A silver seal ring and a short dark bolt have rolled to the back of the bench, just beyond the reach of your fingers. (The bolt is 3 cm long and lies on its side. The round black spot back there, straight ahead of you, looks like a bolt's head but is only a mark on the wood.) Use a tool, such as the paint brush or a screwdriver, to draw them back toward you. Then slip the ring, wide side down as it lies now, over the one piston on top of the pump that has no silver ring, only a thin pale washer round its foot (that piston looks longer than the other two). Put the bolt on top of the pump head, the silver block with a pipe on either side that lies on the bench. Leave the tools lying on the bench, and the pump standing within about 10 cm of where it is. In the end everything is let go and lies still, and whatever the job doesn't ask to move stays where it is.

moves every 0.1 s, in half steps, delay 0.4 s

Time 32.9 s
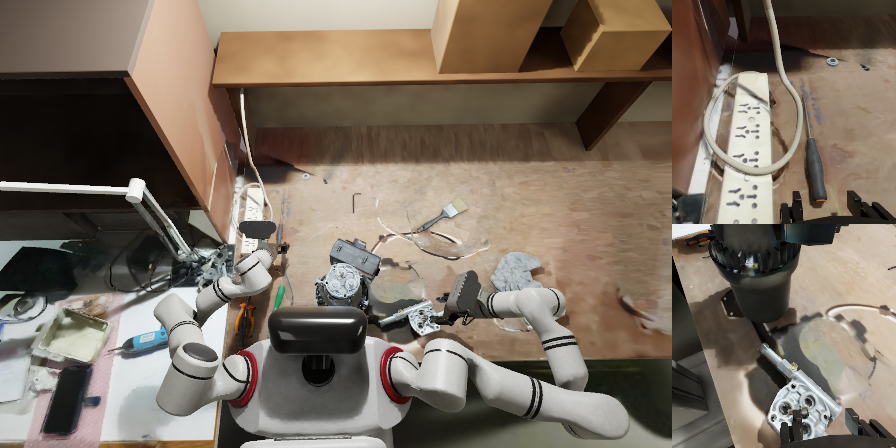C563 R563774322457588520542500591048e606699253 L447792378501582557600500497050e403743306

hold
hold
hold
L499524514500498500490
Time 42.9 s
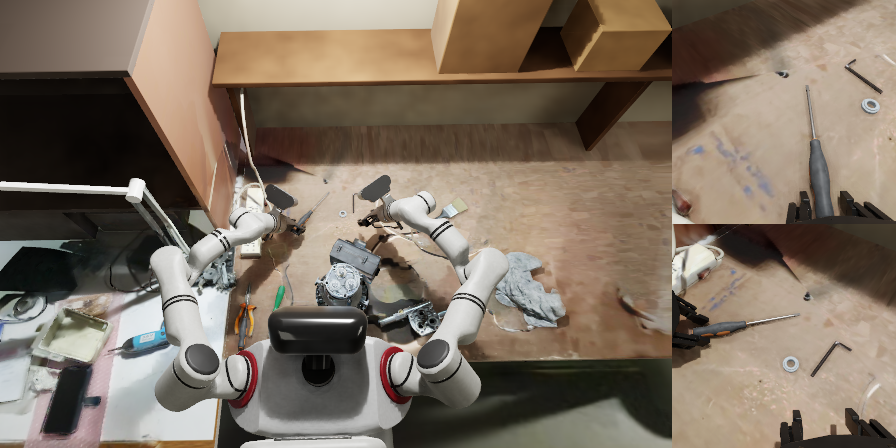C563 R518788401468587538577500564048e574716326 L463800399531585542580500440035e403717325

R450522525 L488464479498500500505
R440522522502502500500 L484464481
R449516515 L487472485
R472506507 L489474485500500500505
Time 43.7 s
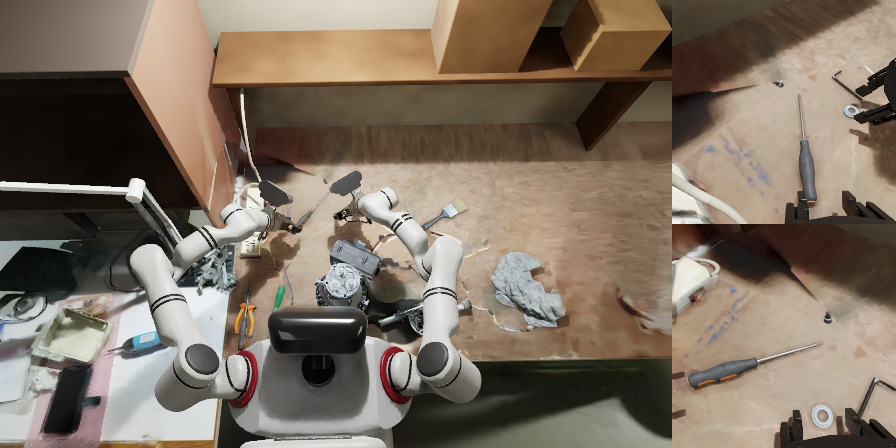C563 R500796410471587540581500559048e553718333 L461788395531586541580500440040e397710324

L493490493
L495492492
L495490494
L493490495
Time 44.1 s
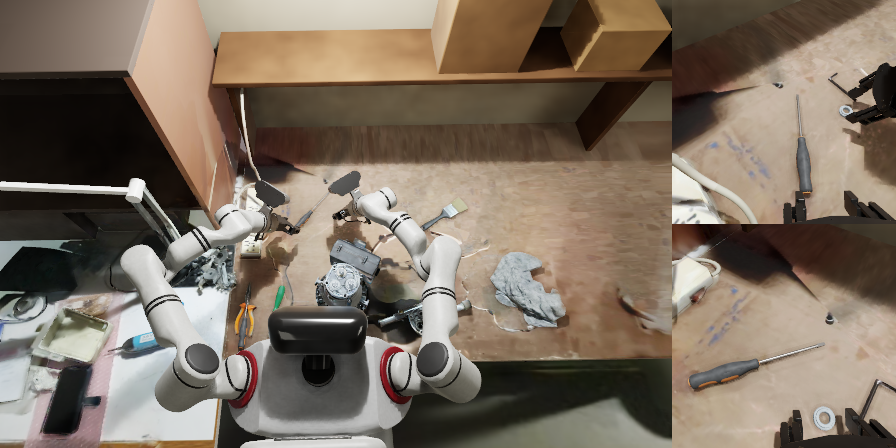C563 R499796410471587540580500559048e552718333 L459784392531585542580500440044e393707322

L495492492
L495494494
L496496498
hold
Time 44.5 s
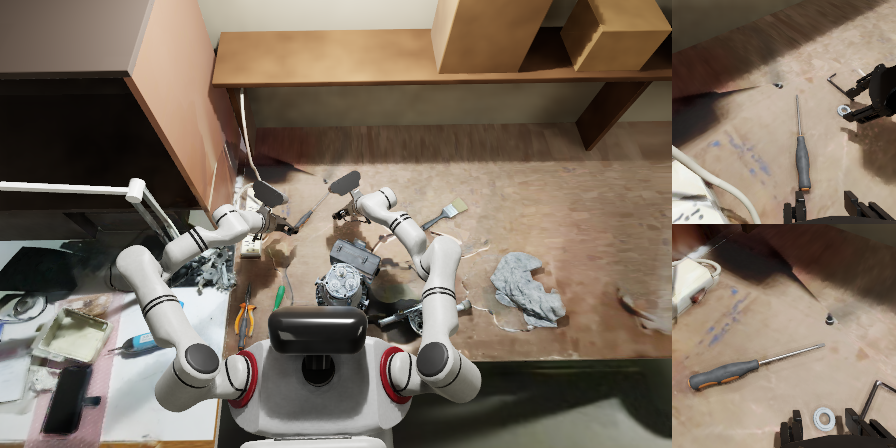C563 R499796410471587540580500559048e552718333 L459782390531585542580500440044e392706322

hold
hold
R501516510500502500489
R502534518500502500489
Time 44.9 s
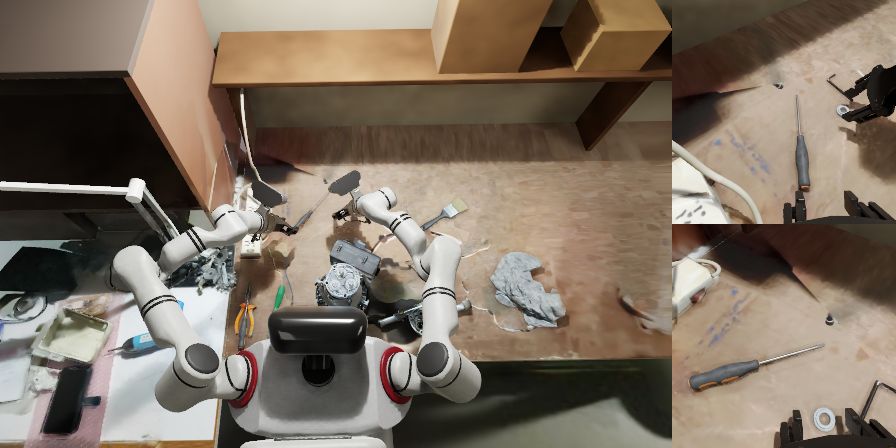C563 R499796410470587540580500559048e552718333 L458781390531585542580500440044e391705321

R499534510498500500493
R492524503
R494510501500500502462
R496504498500500502462
R502502500500500500476
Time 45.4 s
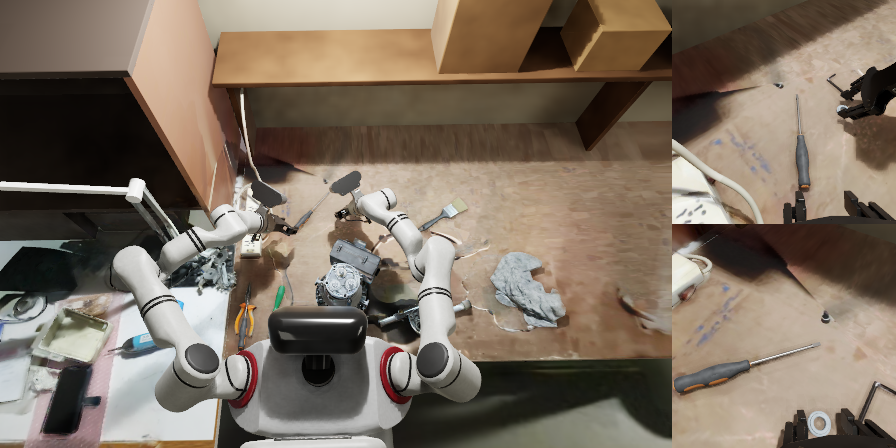C563 R500800413471587541581499559039e549719333 L458781390531586542580500440044e391705321

R504500500500500500477
R502500500500500500477
hold
R504486496
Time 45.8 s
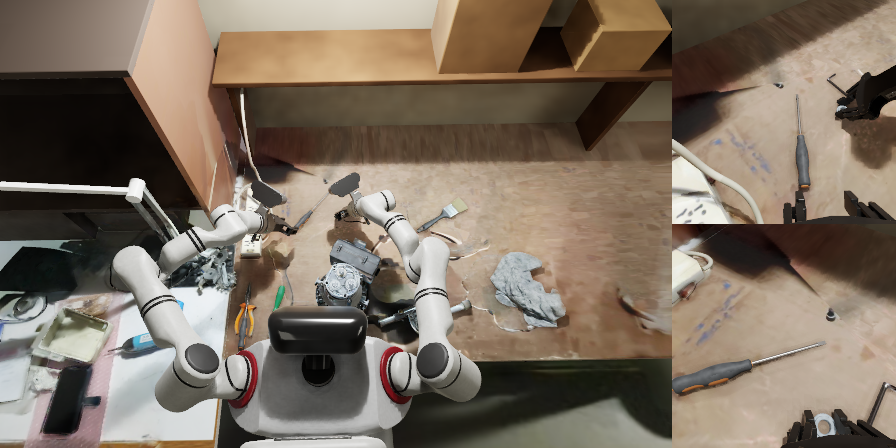C563 R499802413470586540581500559024e546719333 L458781390531586542580500440044e391705321

R501468494
R507444491
R513426487
R511452493
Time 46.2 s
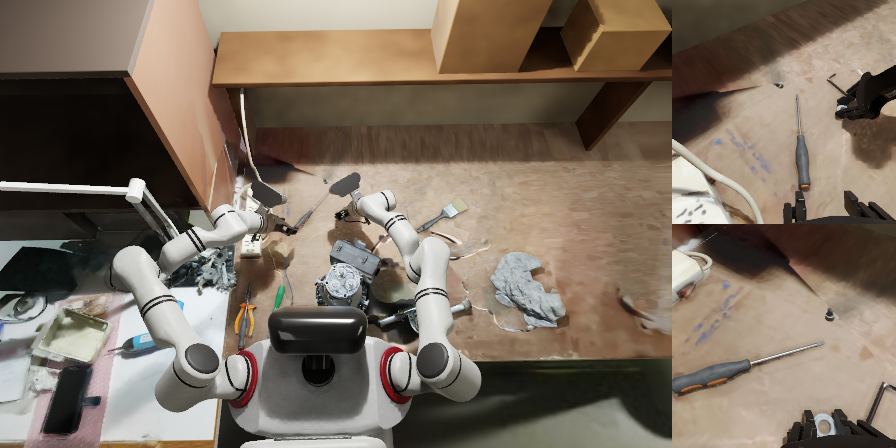C563 R499802413470586540581501559024e547719333 L458781390531586542580500440044e391705321

R510486499
R504502498
hold
hold
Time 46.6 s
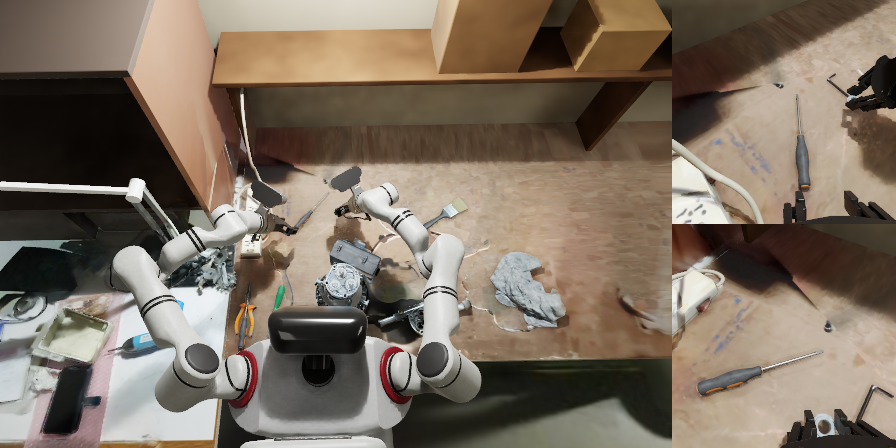C563 R499790411469586540581501559024e553716333 L458781390531586542580500440044e391705321

R503476490500496500490
R502450480500492500490
R504418474502488502490
R505400467502486502490
R509394467502486502490
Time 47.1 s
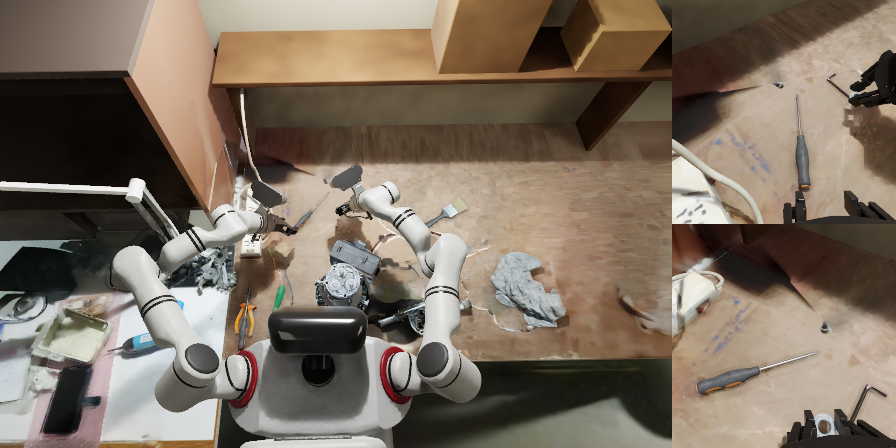C563 R499789410470586540580500560024e555714333 L458781390531586542580500440044e391705321

R507394465502484502490
R504396457504482502490
R505400451504482502490
R507406443502484502490
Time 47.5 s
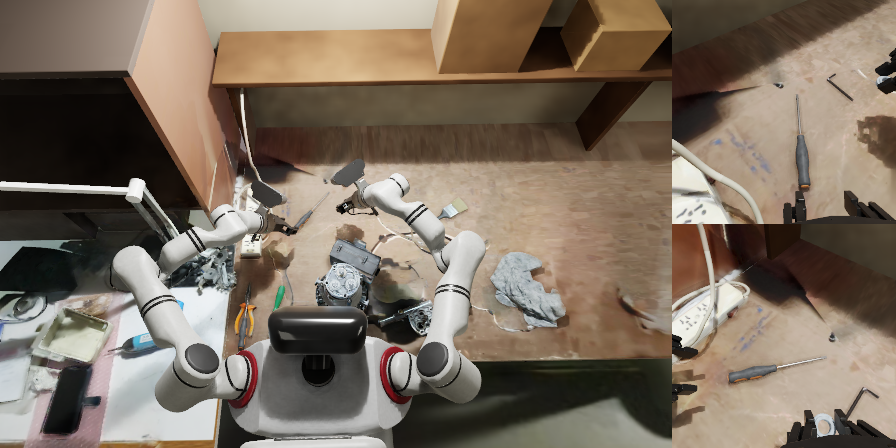C563 R499772404465586538574501567024e563708333 L458781390531586542580500440044e391705321

R506410437502484502490
R505416427504482502490
R509422423504482502490
R511444429502484502490
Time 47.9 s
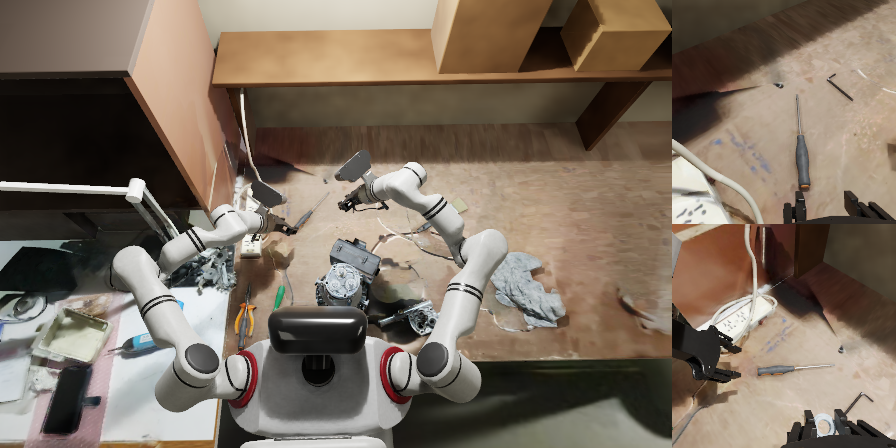C563 R500752394459585534565501576024e570699332 L458781390531586542580500440044e391705321

R510462435500486504490
R508472439500486502490
R506480437502486502490
R506486431502486504490
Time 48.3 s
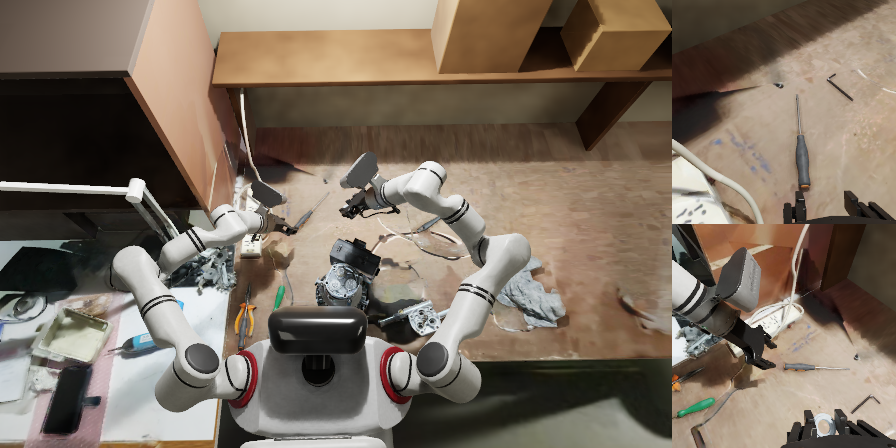C563 R501735379453583530554500584024e577692328 L458781390531586542580500440044e391705321

R507490429500486502490
R506494459500492500490
R504498459500492502490
R503498447500490504490
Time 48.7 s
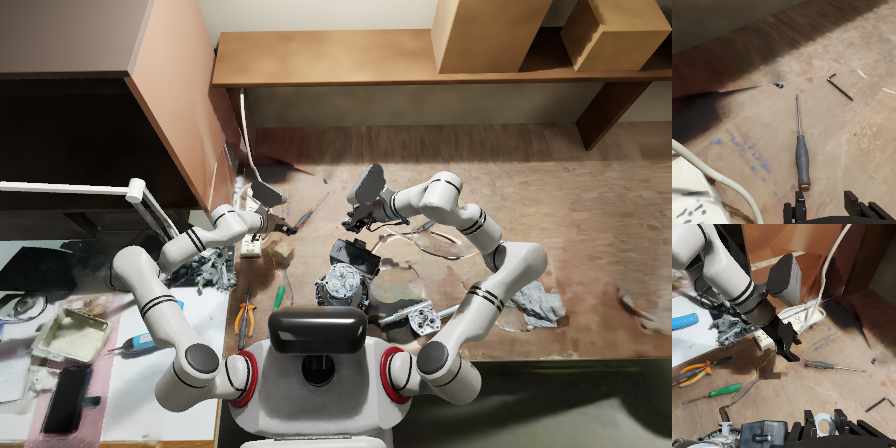C563 R502729365448582526545500589024e583690324 L458781390531586542580500440044e391705321

R503498447500490502490
R504498459502492502490
R502498476
R502502482
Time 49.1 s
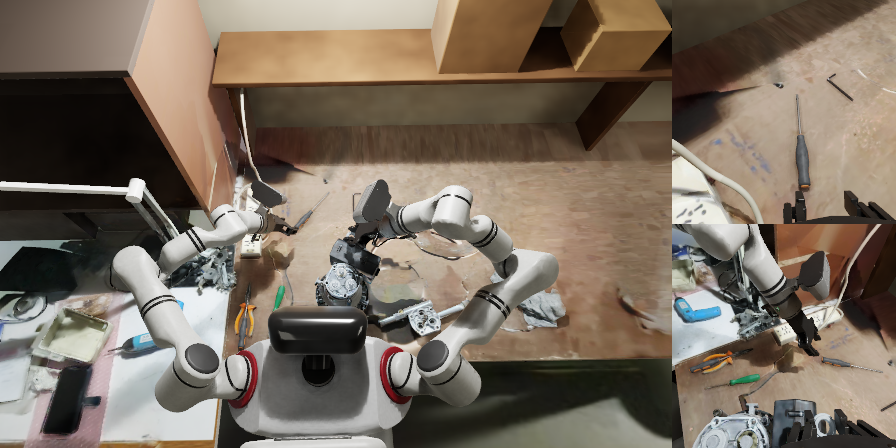C563 R503728354445581522538500593024e588691321 L458781390531586542580500440044e391705321

R500502480
R500504480500498500490
R501502484e502508500
R501500488
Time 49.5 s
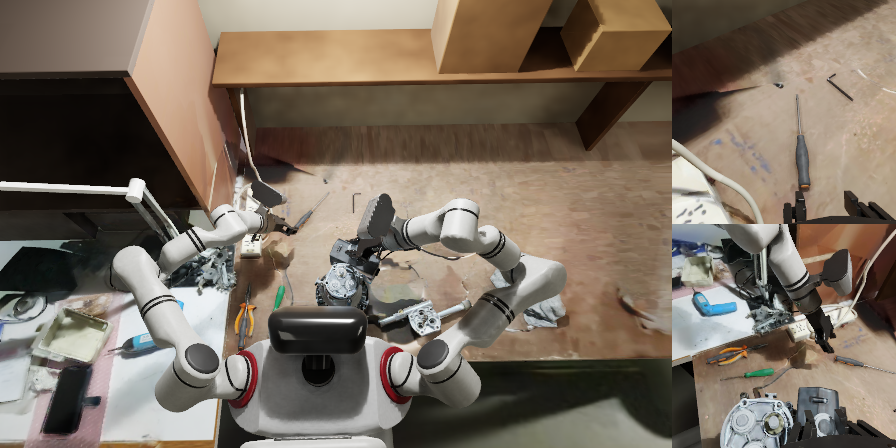C563 R503728347444580520534500594024e591692318 L458781390531586542580500440044e391705321

R501504488
R499502486
R499502486
R499500490
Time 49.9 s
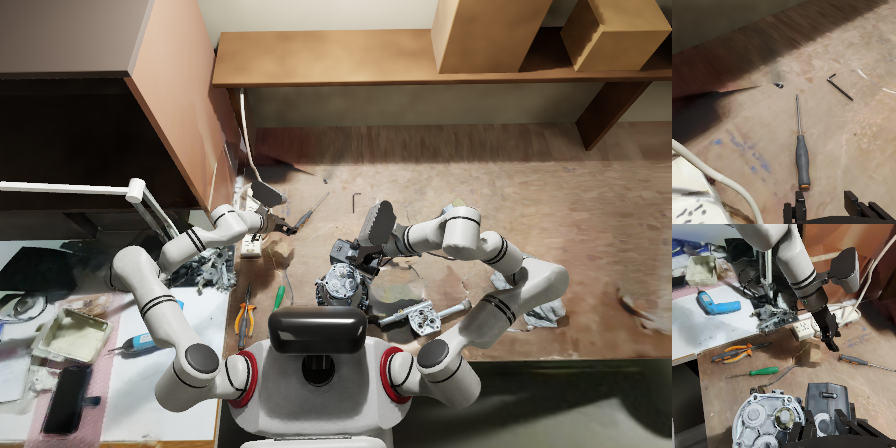C563 R504729343444580520533500594024e592692317 L458781390531586542580500440044e391705321

R500500496
hold
hold
hold
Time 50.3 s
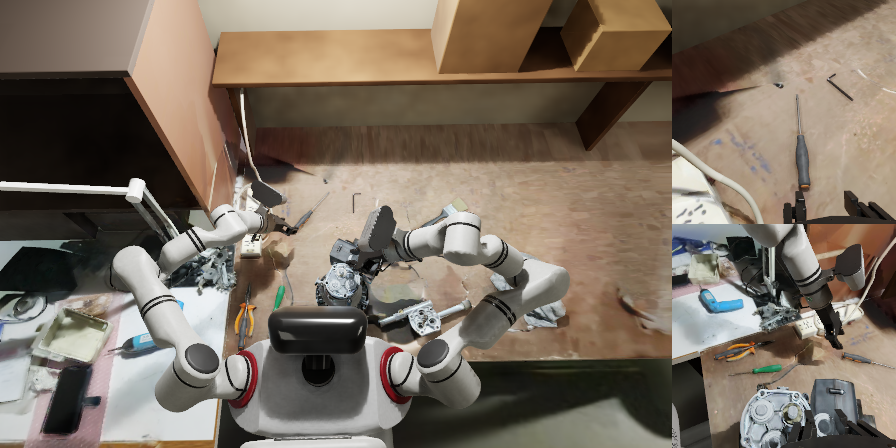C563 R504729341444580520533500594024e592693316 L458781390531586542580500440044e391705321

R485500489
R472504479
R478504484
R483502488
R481502486
R479502486
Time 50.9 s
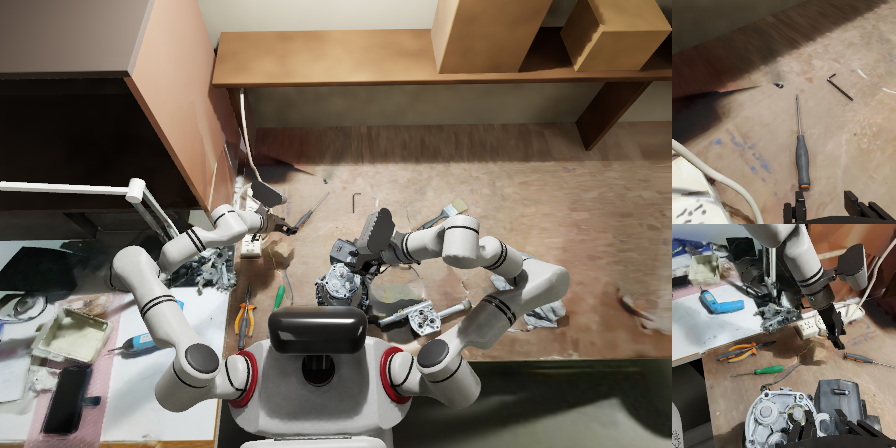C563 R502730339444580520534500594024e592692317 L458781390531586542580500440044e391705321

R485502489
R493504495
R498506498
R498508500
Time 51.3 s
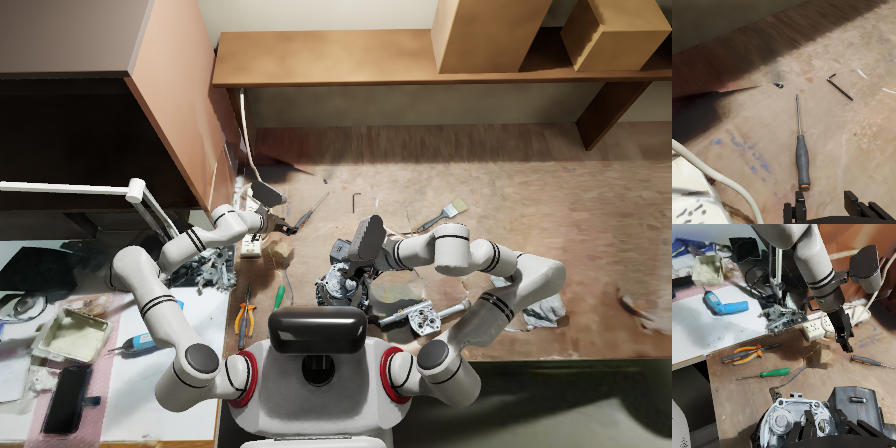C563 R498730336444580520533500594024e590691318 L458781390531586542580500440044e391705321

R498510498
R500510498
R500510500
R500512500
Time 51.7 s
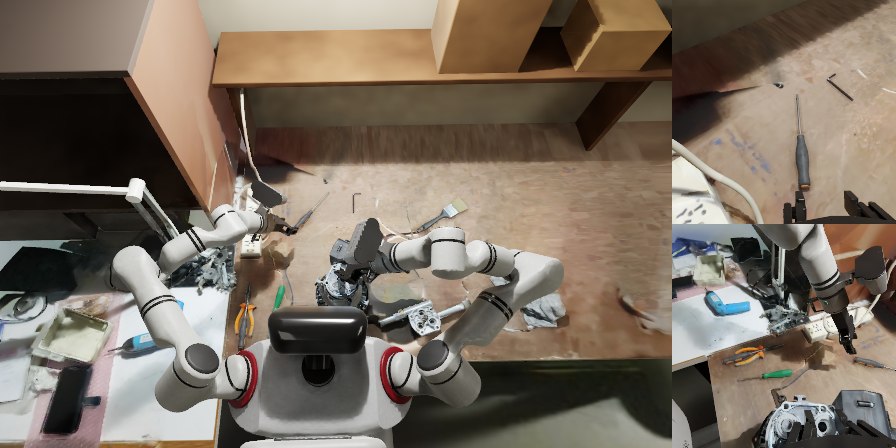C563 R497731335444580520533500594024e589690319 L458781390531586542580500440044e391705321

R500512498
R500508498
R500504498
hold
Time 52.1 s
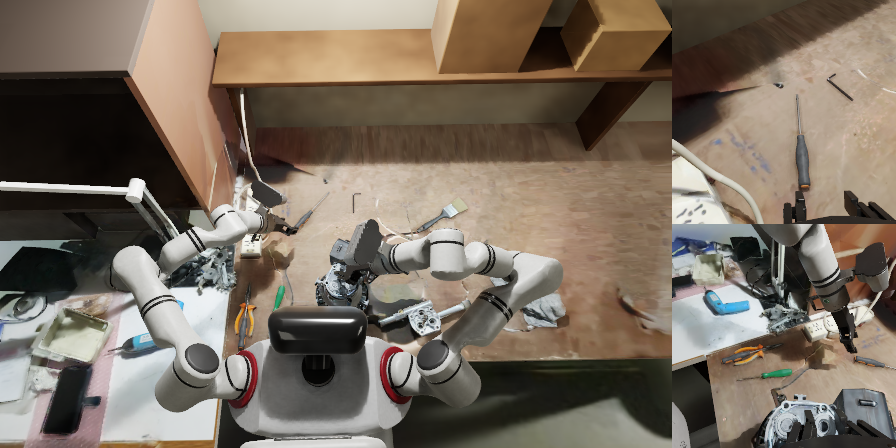C563 R497733335443580520533500594024e589691319 L458781390531586542580500440044e391705321

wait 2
R500508498
R500512500
R500508500500498500514
R500502500500498500508
R500500500498500500506
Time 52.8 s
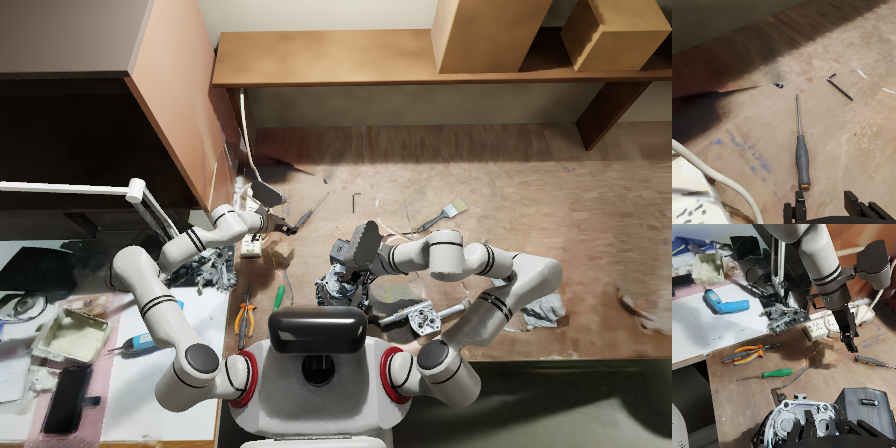C563 R496734335443580520533500594024e589693319 L458781390531586542580500440044e391705321

hold
hold
hold
R504484502
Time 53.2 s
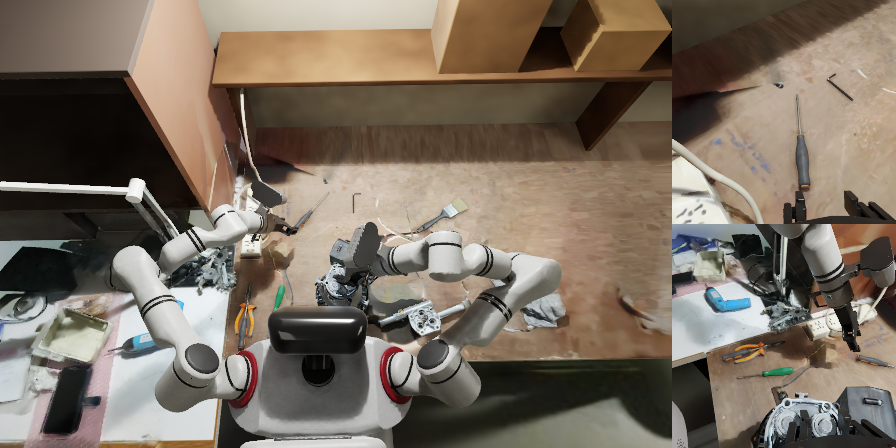C563 R496735335443580519532500595032e589694319 L458781390531586542580500440044e391705321

R506470499
R515456509502500502505
R524448518502500500505
R535442529500502500512
R539436534500502500509
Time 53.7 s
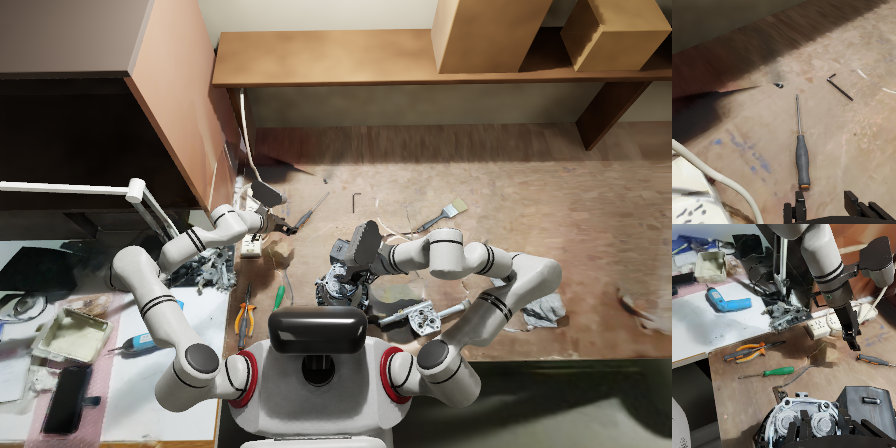C563 R497734335443580519532501595032e589693319 L458781390531586542580500440044e391705321

R524462522500502500505
R507488505
hold
hold
